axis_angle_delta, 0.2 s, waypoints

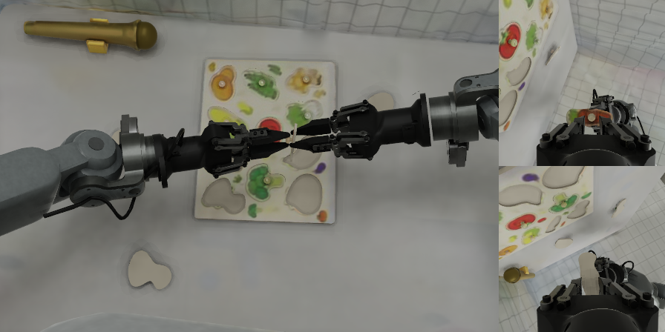R 452 -69 166, -14 95 -28, -90 -1 43, 27. L 446 -46 163, 29 -95 -10, 33 0 94, 23. Camera 105 -37 1086, 31 4 -95, 12 -99 0

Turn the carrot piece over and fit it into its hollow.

right position: 0.0 0.0 0.0; rotation: 0.85 0.29 0.44 0.1; gripper: 1.6
left position: 0.2 -0.4 -0.1; rotation: -0.79 -0.09 0.60 0.7; gripper: 2.0
